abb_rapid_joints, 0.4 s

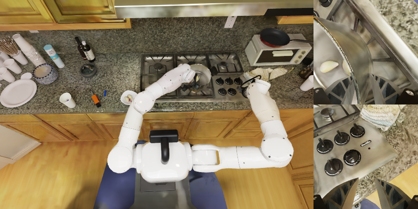R joints 100 -27 -105 -94 145 43 -37, 446 -563 164, 51 -28 -81, -49 -87 -1, 28. L joints -17 -106 19 -40 -30 10 -62, 554 -221 109, 31 -29 -90, -67 61 -43, 18. Camera -160 18 1092, 49 1 -87, 0 -100 -2
T_ROB_R: MoveAbsJ [100.0,-27.0,-104.7,-93.8,145.4,43.0,-36.5], vmax, fine, tool0;
T_ROB_R: g_MoveTo 28.0;
T_ROB_L: MoveAbsJ [-17.1,-106.5,18.8,-40.5,-29.7,9.8,-62.2], vmax, fine, tool0;
T_ROB_L: g_MoveTo 18.0;

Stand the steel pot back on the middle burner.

T_ROB_R: g_MoveTo 28.9;
T_ROB_L: MoveAbsJ [-14.7,-106.4,19.8,-41.1,-29.1,9.8,-60.0], vmax, fine, tool0;
T_ROB_L: g_MoveTo 11.2;
